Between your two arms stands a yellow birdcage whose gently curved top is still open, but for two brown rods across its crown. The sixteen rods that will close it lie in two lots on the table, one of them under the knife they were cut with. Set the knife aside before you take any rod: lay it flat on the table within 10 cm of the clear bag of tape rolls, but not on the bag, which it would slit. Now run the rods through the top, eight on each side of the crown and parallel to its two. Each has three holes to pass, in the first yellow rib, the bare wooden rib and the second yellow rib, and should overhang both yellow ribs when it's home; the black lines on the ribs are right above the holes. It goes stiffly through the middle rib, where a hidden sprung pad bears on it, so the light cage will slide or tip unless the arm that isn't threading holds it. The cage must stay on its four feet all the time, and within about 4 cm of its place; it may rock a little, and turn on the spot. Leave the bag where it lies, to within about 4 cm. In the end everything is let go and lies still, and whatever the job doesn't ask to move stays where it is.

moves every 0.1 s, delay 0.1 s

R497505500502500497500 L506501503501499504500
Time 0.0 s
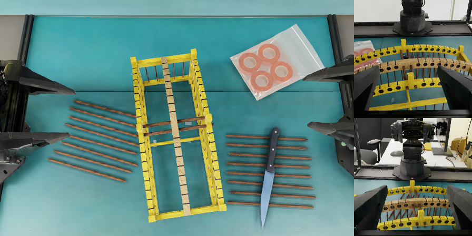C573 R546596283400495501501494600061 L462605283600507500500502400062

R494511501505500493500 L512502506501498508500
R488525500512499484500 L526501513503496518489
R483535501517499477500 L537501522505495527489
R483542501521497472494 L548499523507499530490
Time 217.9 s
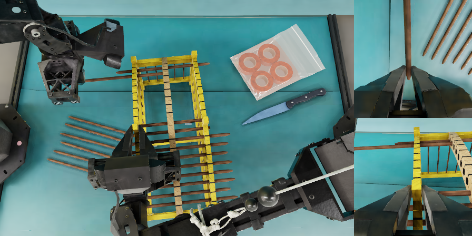C573 R482632285490531595599503510009 L450642312499600500510500400004

R501512500
R500511500
R500512500
R500512500
R501513500
R500512499
R500513500
R500513500
R500512499
R501513500
R500513500
R500512500 L507499500
R501513500 L513499500
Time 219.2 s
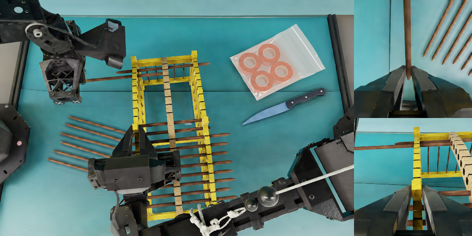C573 R482632285490531595599503510009 L450642313499600501510501400005

R500512500 L521499502
R500512500 L524501502
R500512500 L525501502
R501511500 L524501502
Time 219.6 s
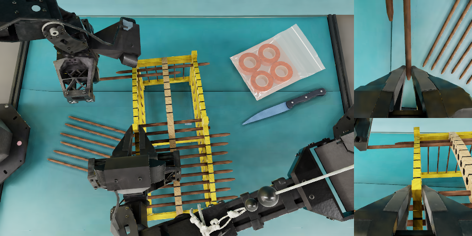C573 R482632285490531595599503510009 L458641313500600501510501400005

R500512500 L519500502
R500512500 L513501501
R501513500 L509500501
R501512500 L508500500
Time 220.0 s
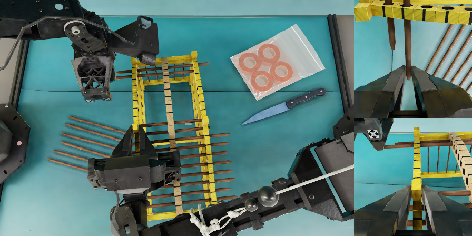C573 R482632285490531595599503510009 L464641314500600501510501400005

R500513499 L507500500
R500512500 L506501500
R500512500 L503501500
R500513500
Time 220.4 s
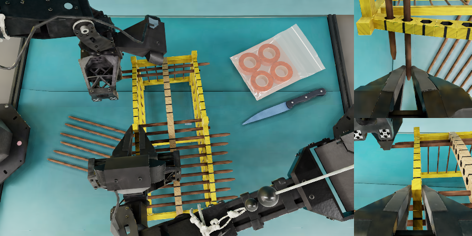C573 R482632285490531595599503510009 L467642314500600501510501400004

R500512500
R500511500
R500512500
R501513500
R500512500
R500512500
R500512500
R500512500
R500512500
R500512499
R500512500
R500511500
R501513500
R500513500 L507500501
R500512500 L514500501
R500512500 L520500502
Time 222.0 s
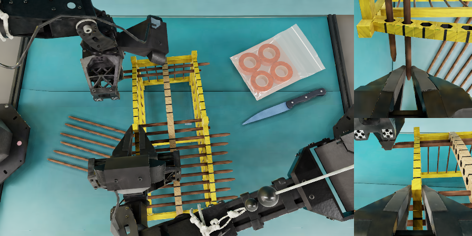C573 R482632285490531595599503510009 L468642314499600501510501400004

R500512500 L521500502
R500512500 L514500501
R500512500 L508500500
R500513500 L504500500500500500514
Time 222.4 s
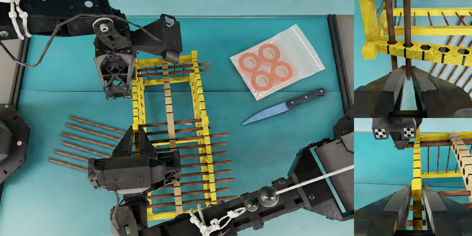C573 R482632285490531595599503510009 L473642315499600501510501400004

R500513500 L502500500500500500508
R500512500 L502500500500500499505
R500512500
R500512500 L494495501
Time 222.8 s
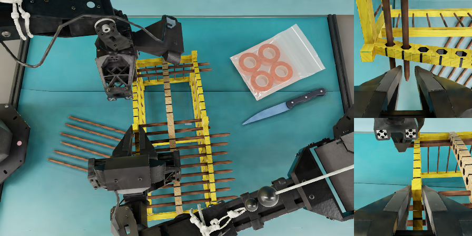C573 R482632285490531595599503510009 L474642314499600500509500400013

R500512500 L485490500
R500511499 L463492496
R500513500 L443497494500501499500
R500513500 L435518488500510499500
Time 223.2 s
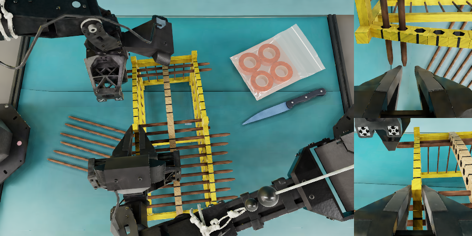C573 R482632285490531595599503510009 L467640313499600500508500400013

R500512500 L436537484501518499500
R501513500 L441550480501522499500
R500512500 L444553480501523499500
R500511499 L457549484500518500505
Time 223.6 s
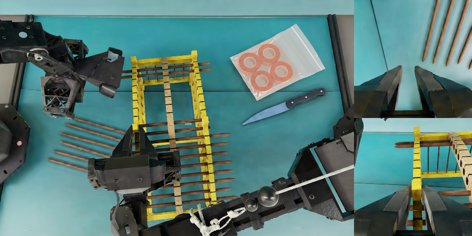C573 R482632285490531595599503510009 L447652307501600501486501401013

R500512500 L467546488500513500505
R501513500 L478543493500506501500
R500512500 L484541496
R500512499 L489535497
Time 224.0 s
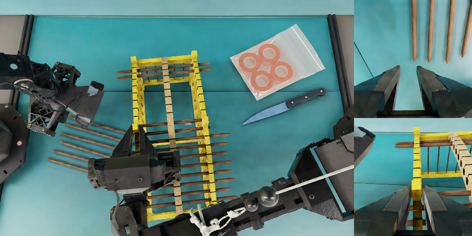C573 R482632285490531595599503510009 L438666304503600502471503404017

R501513500 L491528498
R500512500 L492518498
R500512500 L492511498
R500512500 L491507498
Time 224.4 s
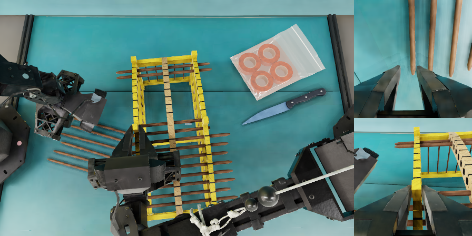C573 R482632285490531595599503510009 L437673304503600502471503404017

R500512500 L491506498
R500511499 L491506498
R500513500 L491505498
R500512500 L493504499
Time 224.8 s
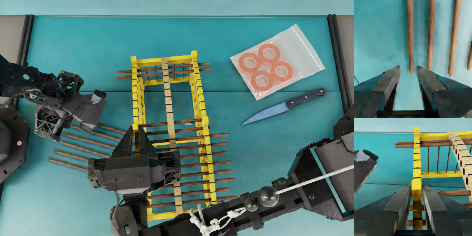C573 R482632285490531595599503510009 L437674303502600502471502404017

R500512500 L496502500
R500512500 L497501500
R500513500
R500512500
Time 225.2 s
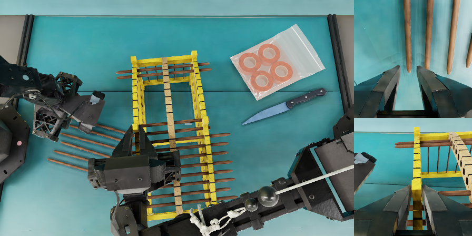C573 R482632285490531595599503510009 L435675303501600501471501404017

R500512500
R501513500
R500512500 L502504500
R500512500 L505508501499500501500
R500512500 L504509501
R500512500 L506505501
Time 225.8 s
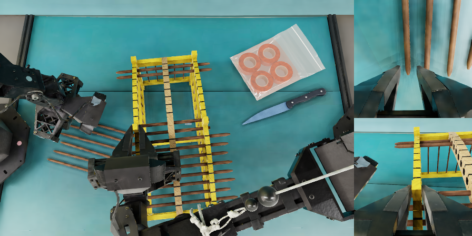C573 R482632285490531595599503510009 L435677303499600500471500404017

R500512500 L507502502
R500513500 L506501502
R500512500 L506500502500500499496
R501513500 L505500501
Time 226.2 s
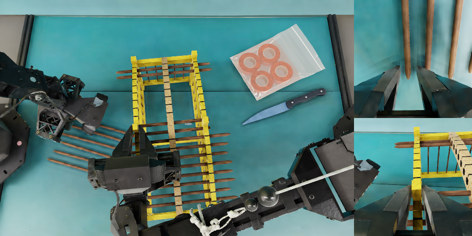C573 R482632285490531595599503510009 L435678303499600500471499404016

R501513500 L504501501
R500512500 L504500500
R500512500 L504500500
R500512500 L504500500
R500512500 L505500500500500499487
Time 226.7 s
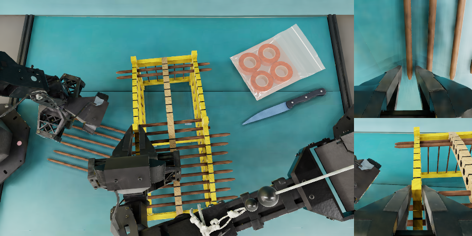C573 R482632285490531595599503510009 L435678303499600500471499404013

R500511500 L505500500500501499487
R500512500 L503500499
R500512499 L502500500
R500512500 L503500499
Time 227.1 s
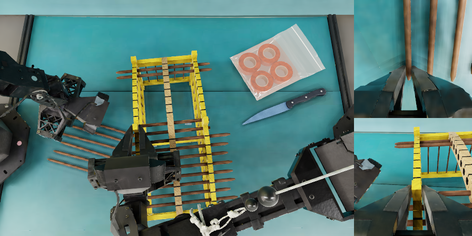C573 R482632285490531595599503510009 L436678304499600500470500404004

R500512500 L503500499
R500513500 L502500499
R500512500 L496498501
R500512500 L489495503
R501513500 L480487506
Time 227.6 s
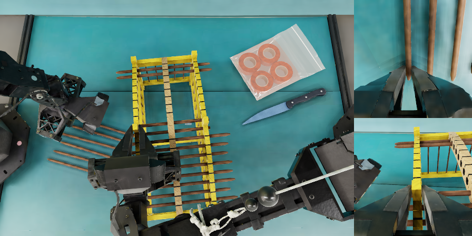C573 R482632285490531595599503510009 L435678304499600500470499405004

R500511500 L477480507
R500512500 L481465504501495499497
R500513500 L485453501501492500497
R500512499 L486441498500484500497
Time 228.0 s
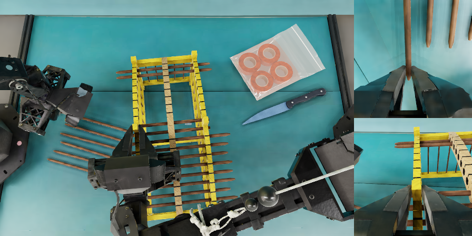C573 R482632285490531595599503510009 L428670305498600499473499404004

R500513499 L489432499501475499497
R500512499 L491437500501474498497
R500512500 L494445501501477499497
R500512500 L506461504501486499497
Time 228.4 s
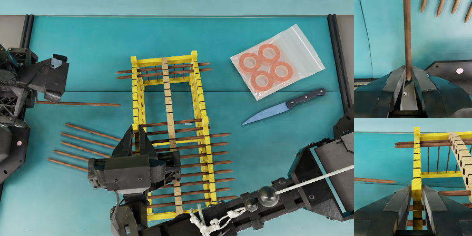C573 R482632285490531595599503510009 L423649304498600499500499400004

R500513501 L516474505501493499497
R500512500 L521485506501498498497
R500512500 L521491504
R500512500 L515493503
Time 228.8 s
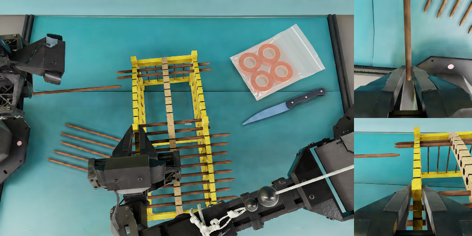C573 R482632285490531595599503510009 L426642306498600499510500400004

R501513500 L510495502
R500512500 L507495502
R500512500 L506495502
R501512500 L505496501
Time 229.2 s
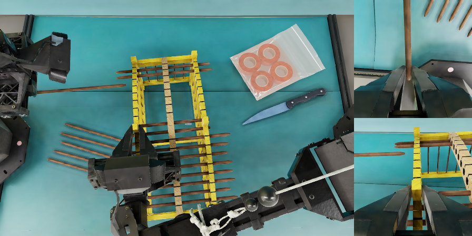C573 R482632285490531595599503510009 L428641306498600499509500400004

R500512500 L505496501
R500512500 L504497500
R500512500 L503498500
R500513499
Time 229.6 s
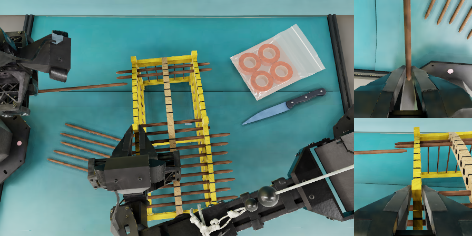C573 R482632285490531595599503510009 L429641306499600500509500400004

R501513500
R501513500
R500512500
R500512500
R500511500
R500512500
R500513500 L502500501
R500512500 L505499501
R501512500 L507499500
R500512500 L507500500
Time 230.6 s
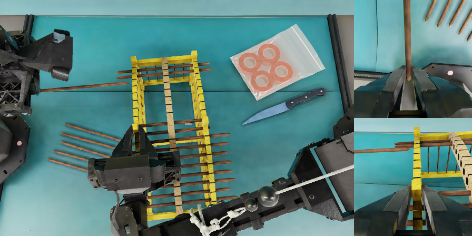C573 R482632285490531595599503510009 L430640306499600500510500400004

R500513500 L507501501
R501513500 L508500501
R500512500 L507500501
R500512500 L506500501
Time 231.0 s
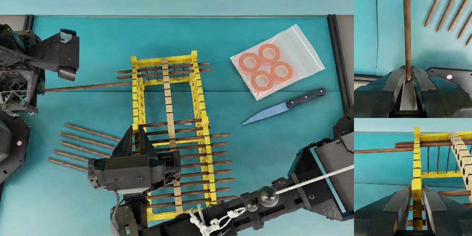C573 R482632285490531595599503510009 L433640307499600500509500400004

R500512500 L504500501
R500513500
R501513500
R500512500
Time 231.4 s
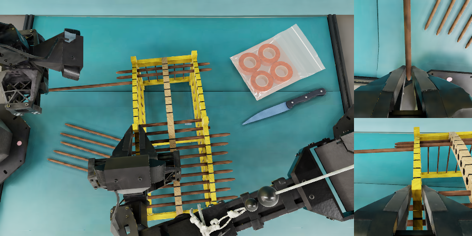C573 R482632285490531595599503510009 L434640307499600500509500400004

R500512500
R500512500
R500512500
R500512500
R500512500
R500512500
R500512499
R500512500
R500513500
R500512500
R500511500
R500513500
R500511500
R500513500
R500512500 L506500500
R500513500 L513500501500499500497
R501512500 L521499502
R500512500 L524499502
R500512500 L525499503
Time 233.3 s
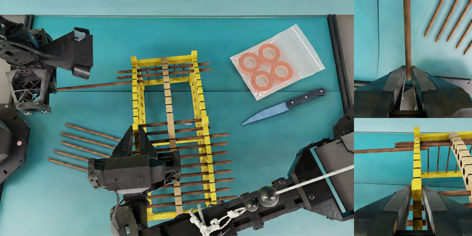C573 R482632285490531595599503510009 L439640307499600500510500401004

R500512500 L525499502
R500512499 L519499502
R500512500 L515499501
R501513500 L511499501
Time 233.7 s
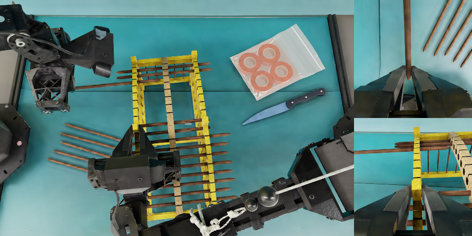C573 R482632285490531595599503510009 L446641308499600500510500401004

R500512500 L510500501
R500512499 L509499501
R500512500 L508499500
R501513500 L505499500
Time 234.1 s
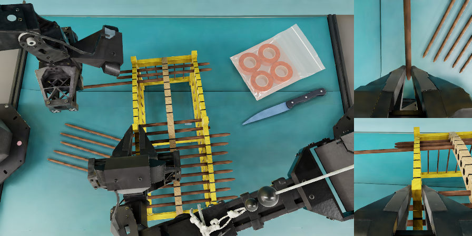C573 R482632285490531595599503510009 L450641308499600500510500401004

R500513501 L502499500
R500512500
R500511500
R500512500
R500511500
R500512500
R500513500
R500513500
R500512500
R500512500
R501513500
R500513500
R500512500
R500512500 L507499500
R500512500 L513498501500500501497
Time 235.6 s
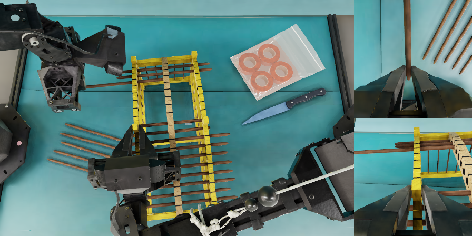C573 R482632285490531595599503510009 L451640308499600500510500401004

R500512500 L520500502
R500513500 L523501502
R500512500 L523502502
R500513499 L523502502
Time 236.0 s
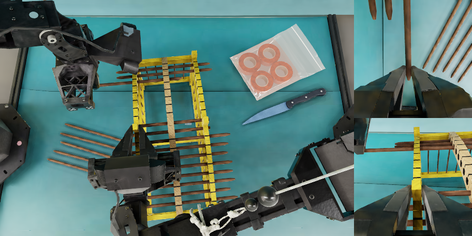C573 R482632285490531595599503510009 L458640309500600500510500401004

R500512500 L518501502
R500512500 L513501501
R500512499 L509501501
R500513499 L508501501
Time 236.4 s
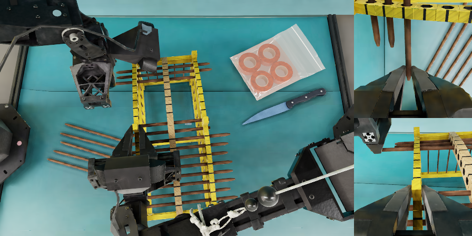C573 R482632285490531595599503510009 L465640310499600500510500400004

R500512500 L507501501
R500513500 L506502501
R500513500 L503502500
R500512500
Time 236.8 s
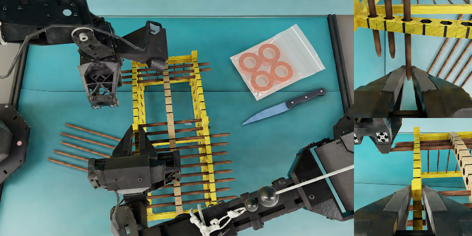C573 R482632285490531595599503510009 L468640310499600500510500400004

R500511500
R500512499 L498501500
R500512500
R500512500 L498500500
R500513500
R500512500
R500512500
R500511500
R501513500
R500513500
R500512500
R500512499
R500512500
R500512500 L506501501
R500512500 L513502502
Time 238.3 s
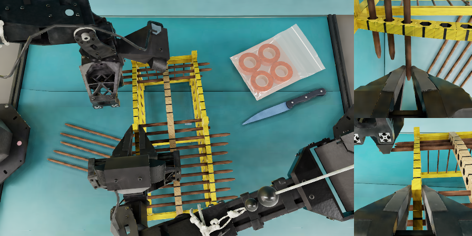C573 R482632285490531595599503510009 L468640310499600500510500401004

R500512500 L519501502
R501513500 L522499502
R500512500 L515499501
R500512500 L509499501
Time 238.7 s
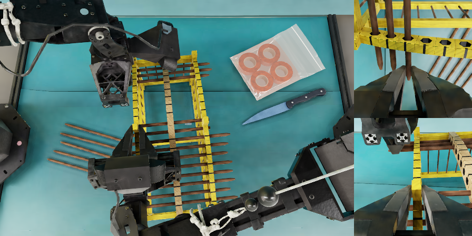C573 R482632285490531595599503510009 L472640310497600500511500401004

R500512499 L506500500500500498514
R500512499 L505500500500500498508
R500512500 L505499501501500498505
R500511500 L502499500
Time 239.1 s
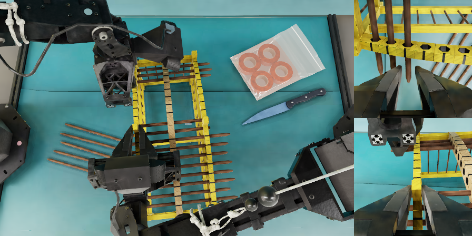C573 R482632285490531595599503510009 L473641311498600500511500401013

R500513500 L493494499
R500513500 L485489499
R500512500 L462492495500501499500
R500512500 L442499492500502500500
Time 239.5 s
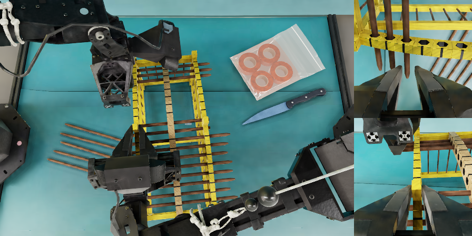C573 R482632285490531595599503510009 L471639310499600500510500401013

R500512500 L435520487501511499500
R500512500 L435539483501519499500
R500513500 L439551479501523499500
R500513500 L442554479501522499500
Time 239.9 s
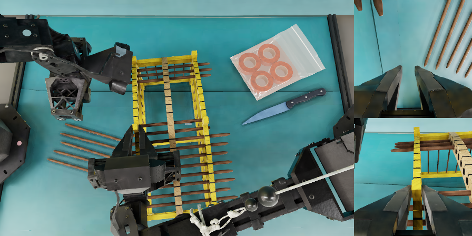C573 R482632285490531595599503510009 L451647305500600501494501400013

R500513499 L455550482501518499505
R500512500 L466547486500514500505
R500512500 L477544491500508501500
R500512499 L484542494500504501500
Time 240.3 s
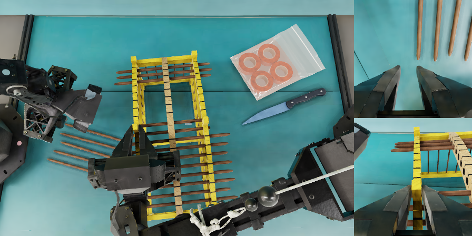C573 R482632285490531595599503510009 L437663300503600502473503404016

R500512499 L488536495
R500512500 L490529497
R500513500 L491518498
R500512500 L492510498
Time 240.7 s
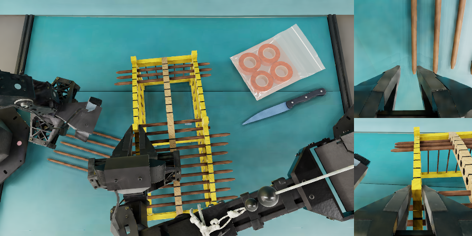C573 R482632285490531595599503510009 L436673299504600502471503404017

R500512500 L491507498
R500512500 L491506497
R500512500 L491505497
R500512500 L491505498
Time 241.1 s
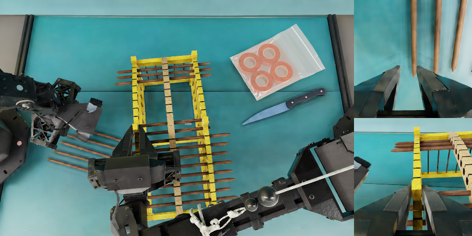C573 R482632285490531595599503510009 L436674299504600502471503404017

R500512500 L493504498
R500512500 L496503499
R500512500 L498501499
R500512500
